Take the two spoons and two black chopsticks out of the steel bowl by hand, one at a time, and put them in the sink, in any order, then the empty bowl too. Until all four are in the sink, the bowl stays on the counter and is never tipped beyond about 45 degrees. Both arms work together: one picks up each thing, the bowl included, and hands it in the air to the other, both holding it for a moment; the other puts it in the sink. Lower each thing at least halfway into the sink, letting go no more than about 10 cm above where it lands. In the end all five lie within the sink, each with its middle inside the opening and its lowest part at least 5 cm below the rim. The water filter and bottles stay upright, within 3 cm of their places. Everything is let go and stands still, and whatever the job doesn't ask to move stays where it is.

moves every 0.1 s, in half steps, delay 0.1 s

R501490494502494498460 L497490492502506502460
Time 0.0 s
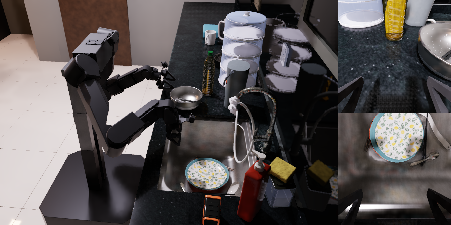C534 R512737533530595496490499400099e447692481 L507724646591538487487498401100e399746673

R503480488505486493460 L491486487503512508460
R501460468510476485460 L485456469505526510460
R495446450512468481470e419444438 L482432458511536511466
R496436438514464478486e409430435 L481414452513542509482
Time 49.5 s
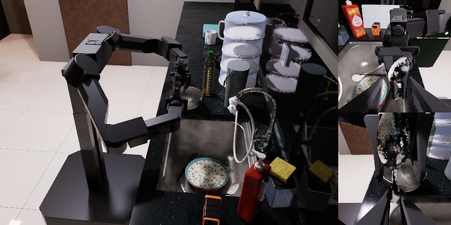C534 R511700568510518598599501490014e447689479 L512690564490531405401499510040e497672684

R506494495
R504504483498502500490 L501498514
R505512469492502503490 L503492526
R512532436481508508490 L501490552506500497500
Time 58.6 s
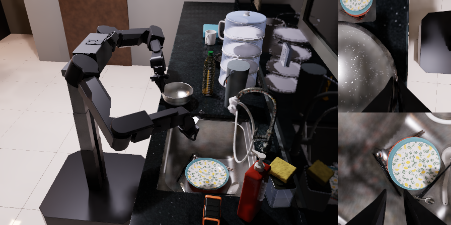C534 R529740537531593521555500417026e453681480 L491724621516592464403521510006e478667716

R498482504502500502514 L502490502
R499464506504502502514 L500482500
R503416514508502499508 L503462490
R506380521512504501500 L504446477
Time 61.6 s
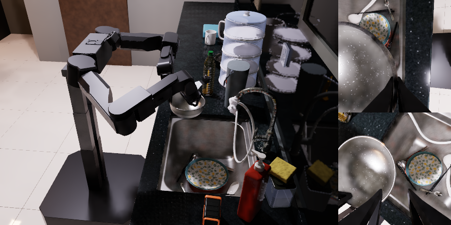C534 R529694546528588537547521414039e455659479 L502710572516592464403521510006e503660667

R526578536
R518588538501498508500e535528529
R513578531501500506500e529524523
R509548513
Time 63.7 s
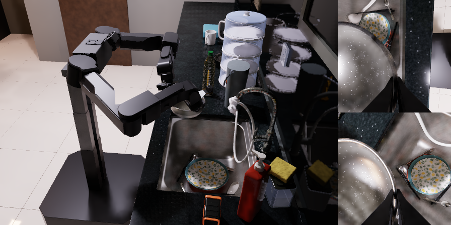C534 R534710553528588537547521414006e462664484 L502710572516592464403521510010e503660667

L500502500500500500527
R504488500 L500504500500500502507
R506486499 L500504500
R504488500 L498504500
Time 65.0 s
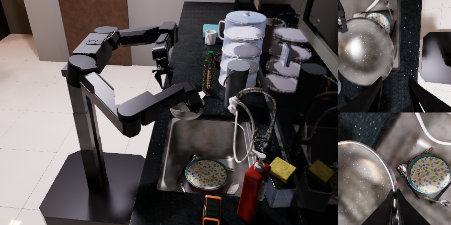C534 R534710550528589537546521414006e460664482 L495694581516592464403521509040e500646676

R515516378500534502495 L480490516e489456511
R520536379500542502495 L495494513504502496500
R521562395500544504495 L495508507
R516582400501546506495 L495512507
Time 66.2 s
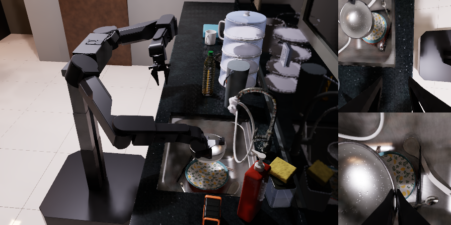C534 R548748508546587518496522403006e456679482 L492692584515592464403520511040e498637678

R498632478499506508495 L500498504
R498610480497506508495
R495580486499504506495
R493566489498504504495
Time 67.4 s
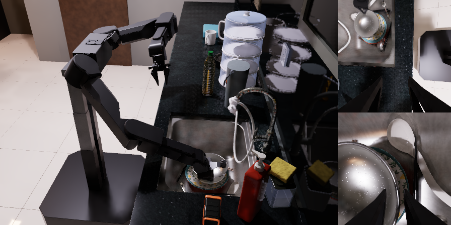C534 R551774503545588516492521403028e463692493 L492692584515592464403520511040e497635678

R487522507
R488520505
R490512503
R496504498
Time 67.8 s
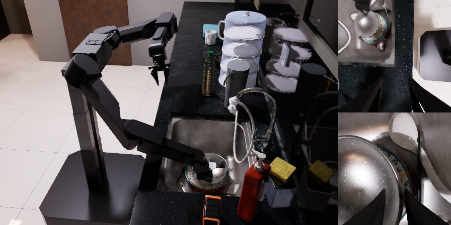C534 R550776504544589516493521403029e463693494 L492692584515592464403520511040e497635678

hold
R500500496
hold
R493488495
R489478493
R477448492
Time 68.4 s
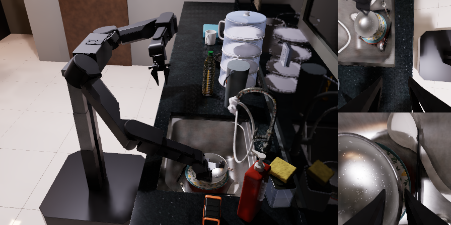C534 R549776504543589515492521402029e462692493 L492692584515592464403520511040e497635678

R468424485
R465394490
R468374499506498495500
R477352512505494491500
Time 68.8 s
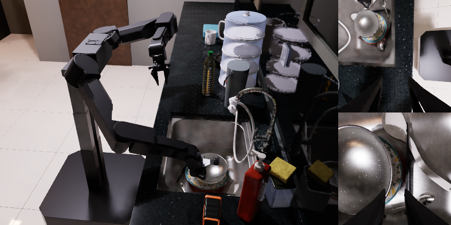C534 R540765500539591513490518402029e453686482 L492692584515592464403520511040e497635678

R483338514503494490500
R481344512503496490500
R479356510503496492500
R483392508503496494500
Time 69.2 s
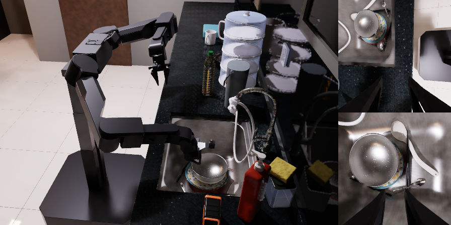C534 R533740500540591514491519402029e443675473 L492692584515592464403520511040e497635678

R495416507503498492500
R499452506503498494500
R504470504
R506478497
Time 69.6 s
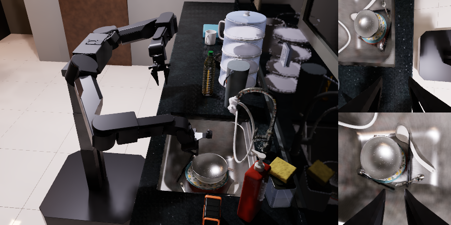C534 R531730501541590515493520402029e439670470 L492692584515592464403520511040e497635678

R506478497
R508478495
R506478497
R506480495
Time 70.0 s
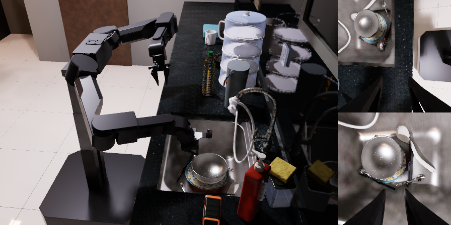C534 R531729501541590516493521402029e439670470 L492692584515592464403520511040e497635678

R504488498
R502496500
hold
hold
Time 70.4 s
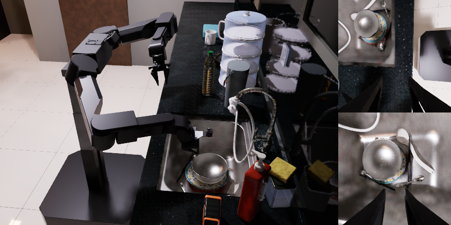C534 R531727501543589516493521402029e439669470 L492692584515592464403520511040e497635678

hold
hold
hold
hold
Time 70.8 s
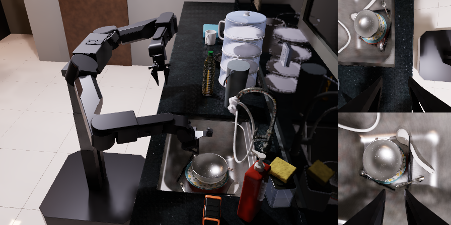C534 R532727501543589516493521402029e439669470 L492692584515592464403520511040e497635678

hold
hold
hold
hold
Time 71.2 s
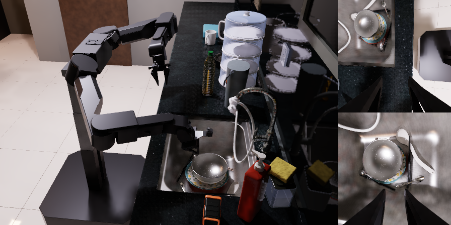C534 R532727501543589516493521402029e439669470 L492692584515592464403520511040e497635678

hold
hold
hold
hold
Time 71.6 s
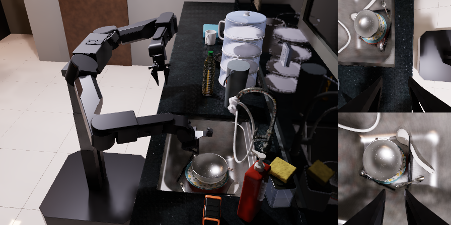C534 R532727501543589516493521402029e439669470 L492692584515592464403520511040e497635678

done
